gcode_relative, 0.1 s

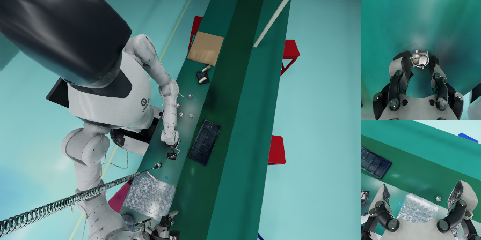R 457 -447 361, 75 29 -60, 38 -92 3, 120. L 264 -104 15, 4 -17 -99, -96 -26 0, 35. Camera 361 -156 1010, -10 27 -96, 94 34 -1

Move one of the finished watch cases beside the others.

T2 G91 G1 X-0.4 Y11.9 Z16.5 A0.1 B0.0 C2.4 S24.0
